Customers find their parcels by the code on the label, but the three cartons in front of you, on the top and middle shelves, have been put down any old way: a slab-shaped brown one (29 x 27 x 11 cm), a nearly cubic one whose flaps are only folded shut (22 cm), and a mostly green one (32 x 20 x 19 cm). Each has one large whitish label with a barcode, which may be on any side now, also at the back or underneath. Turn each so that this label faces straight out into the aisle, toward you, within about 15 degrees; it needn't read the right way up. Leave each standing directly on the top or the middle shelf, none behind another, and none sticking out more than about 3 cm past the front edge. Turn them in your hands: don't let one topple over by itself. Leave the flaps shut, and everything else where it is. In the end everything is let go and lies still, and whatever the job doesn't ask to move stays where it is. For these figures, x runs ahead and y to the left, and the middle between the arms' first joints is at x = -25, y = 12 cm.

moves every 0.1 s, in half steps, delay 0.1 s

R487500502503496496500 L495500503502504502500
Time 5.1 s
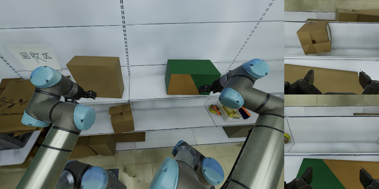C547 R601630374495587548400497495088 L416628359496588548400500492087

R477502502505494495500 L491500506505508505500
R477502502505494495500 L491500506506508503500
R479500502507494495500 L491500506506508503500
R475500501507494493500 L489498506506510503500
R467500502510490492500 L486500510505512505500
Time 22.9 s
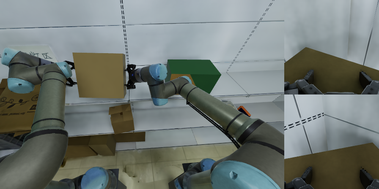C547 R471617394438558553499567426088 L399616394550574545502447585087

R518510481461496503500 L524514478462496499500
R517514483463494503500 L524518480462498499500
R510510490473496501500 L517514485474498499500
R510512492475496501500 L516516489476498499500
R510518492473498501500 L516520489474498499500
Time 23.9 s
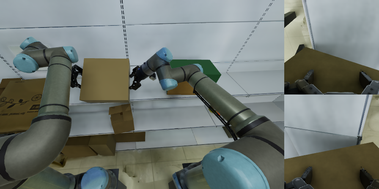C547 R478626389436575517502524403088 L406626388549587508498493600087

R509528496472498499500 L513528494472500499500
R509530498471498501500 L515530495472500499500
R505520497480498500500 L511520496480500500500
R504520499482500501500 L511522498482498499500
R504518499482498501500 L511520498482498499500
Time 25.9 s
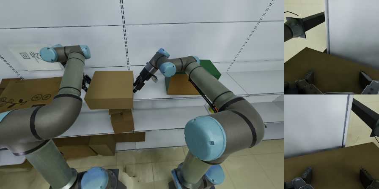C547 R483641390437575479504476403088 L411641386551580468496539592087

R498506500 L504506501496500499500
R498506500496500501500 L504506501
R498504500 L504504501
R498504500 L504504499498500500500
R500504500498500502500 L504504499
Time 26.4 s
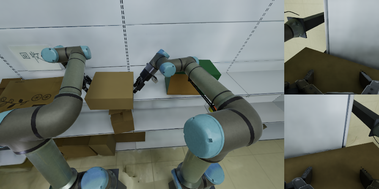C547 R483642390437575477504474403088 L412642387551579467496541591087

R498504500 L504504499
R498506500 L504506501
R498506500 L504506501
R498506500 L504506501
R498506500 L502506500
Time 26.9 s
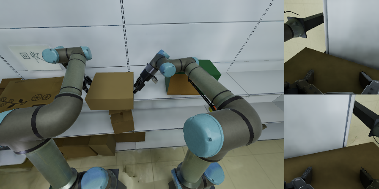C547 R483643390437574477504474404088 L412643387551579466496542591087

R498504500 L502504498
R498504500
hold
hold
hold
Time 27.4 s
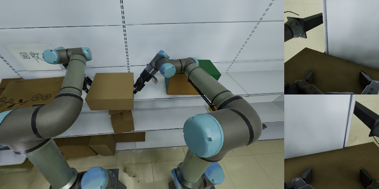C547 R483644390437574477504474404088 L412644386551579466496542591087

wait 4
R510502500 L492498500
R522502500 L480498498
R521500498 L480498498
R514486499502500498500 L484500499502498498500
R510476500506500499500 L489498502506498499500
R510474502508502500500 L489498504509498498500
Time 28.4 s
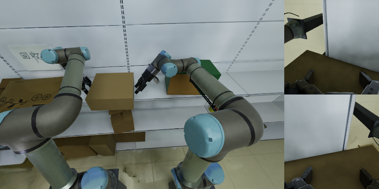C547 R486642390437575478505475403088 L409644387552579467496541591087

R512472502508502501500 L489496502511500498500
R510472502508502500500 L487498502511498496500
R512466502510500500500 L487496502513498496500
R512466502513502498500 L487496504513498496500
R511466504512502500500 L487496504515498497500
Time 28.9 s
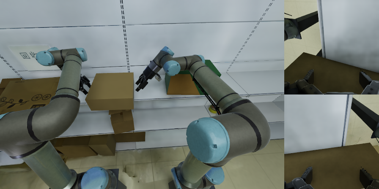C547 R488636391437576484504482402088 L407643388554580475496532595087

R511468504512502500500 L485498503513498496500
R511470504514500501500 L485496503517498495500
R513468507518502499500 L484494507519498495500
R513468507519502497500 L484494507523498494500
R513470507519502497500 L484494507522498494500
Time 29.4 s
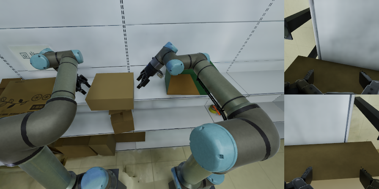C547 R491629392437578494502494400088 L403642389557581487495519598087

R514478511525502495500 L486494510528500491500
R515484515534504494500 L485494515536500491500
R515502519539506489500 L490496519541500489500
R514512521539506485500 L496496520541500489500
R510522524540504483500 L503498519539500489500
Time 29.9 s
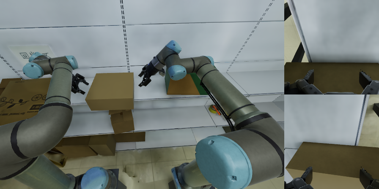C547 R494627396443581516500519402088 L401641393563577508496493600087

R507520526538504481500 L503500517539500489500
R503512517525502488500 L500500508524500492500
R497512514522500494500 L502502509524502492500
R495516515522498500500 L504502511526502493500
R493520515525498499500 L504504511528500493500
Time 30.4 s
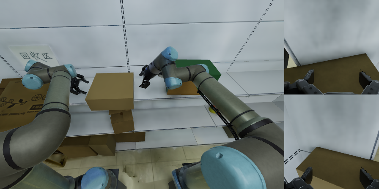C547 R494631401450579535502541409088 L402642396569568525496470595087

R492518509515494505500 L505502507522500494500
R489518504510492510500 L505504505517502495500
R489520504507490516500 L505504505517502497500
R491520502508492514500 L503502505514502499500
R493516503506492511500 L504500503513500498500
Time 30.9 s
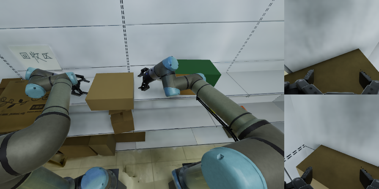C547 R492635403442571539503550414088 L404643398571562534495457590087

R494516501504492511500 L504500503511502498500
R494516501502492511500 L504502501509500498500
R496516499500494510500 L502502500506502499500
R496514499500494510500 L502502500506500499500
R496512499500494510500 L502500500
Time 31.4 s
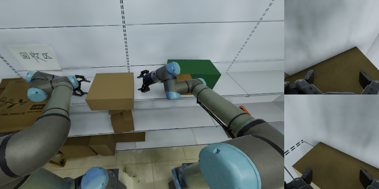C547 R491638403435566538504552415088 L405643398572559536496451587087

R496512499502494509500 L502500500506500499500
R496510499503496507500 L502500500
R498510500501496506500 L502500500504502499500
R498508500
R500508500499498504500 L500502500502502500500
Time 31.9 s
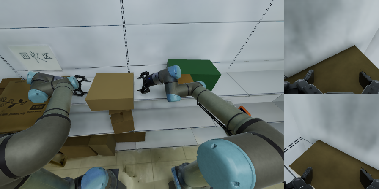C547 R490640403430561536504553416088 L405643399573557538496448585087

R498506500501498504500 L500502500502500500500
R498508498501498506500
R498508500501496506500 L502502498502500500500
R500508500 L502498500504500501500
R500506500499496504500
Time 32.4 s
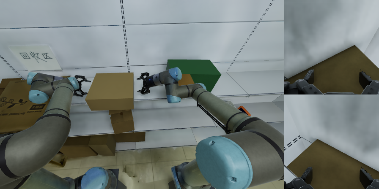C547 R489642403427558535504554416088 L405643399573557538496447585087

R498506498499498504500 L502500500
R498506498501498506500 L502500500502502498500
R498506500 L502500500
R500506500501498504500 L502500500
R500508500499496504500 L502502500502500500500
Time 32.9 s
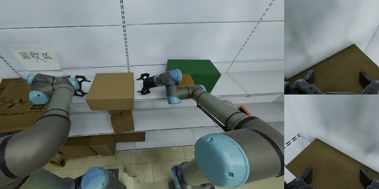C547 R489642402424556534503555417088 L406643399574555539496446584087

R500508500499496506500
R500506500 L502500500504500501500
hold
hold
hold
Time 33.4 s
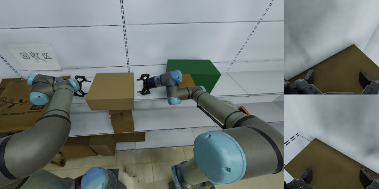C547 R489643402422554532503555416088 L406643399573555540496445583087

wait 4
R494500499 L506500501
R488500500 L512500502
R484500499 L516500501
R486500501 L514500501
R488500500 L510502500
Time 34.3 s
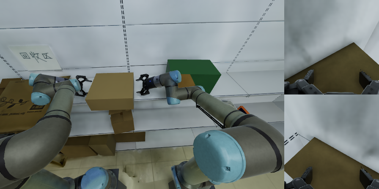C547 R487644402422554532503554416088 L408643399573555540497444583087

R490500500 L510502500
R490498500 L508502500
R492498500 L508500500
R492498500 L506500499
R492500500 L508500500
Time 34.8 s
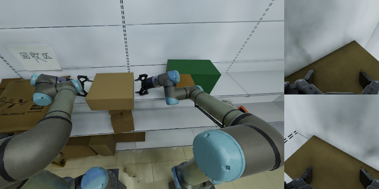C547 R485644402422554532503554416088 L410643399573555540497444583087

R492500500 L506502499
R494500501 L506502501
R496498501
R496498501 L504500501
R494498501 L504500499
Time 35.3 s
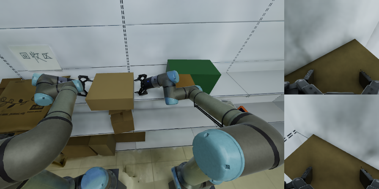C547 R484644402422554532503554416088 L411643399573555540497444583087

R492500500 L506500499
R492498500 L504502499
R494498501 L504502499
R494498501 L504502499
R494500501 L506500499
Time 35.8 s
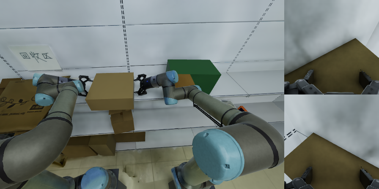C547 R483644402422554532503554416088 L413643399573555540497444583087

R492500500 L506500501
R494500501 L504500501
R496500499
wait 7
R496494497 L504498499
R494492499 L504494499
R494482497 L504484499
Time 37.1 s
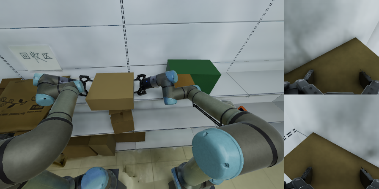C547 R482644402423554533503554416088 L413643399573555540496444583087

R494472497 L504476499
R498460491490498500500 L505466493489502496500
R498456489480496500500 L507462487477502494500
R498452489469494500500 L507458485467500492500
R498454491467492502500 L509460485465498491500
